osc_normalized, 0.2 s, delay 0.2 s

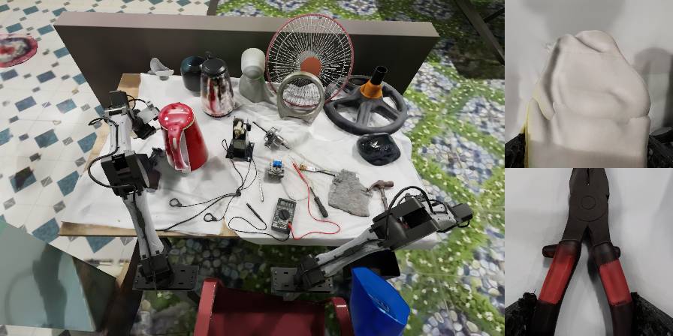R 246 -678 15, 52 -9 -85, -20 -98 -2, 61. L 580 386 116, 55 -14 -82, -67 -67 -33, 64. Camera -183 -42 996, 54 -1 -84, 1 -100 2

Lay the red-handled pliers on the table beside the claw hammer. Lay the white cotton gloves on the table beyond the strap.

[0.001, -0.001, -0.001, 0.006, 0.002, -0.004, 0.57, 0.035, -0.001, -0.124, -0.004, 0.013, -0.004, 0.51]
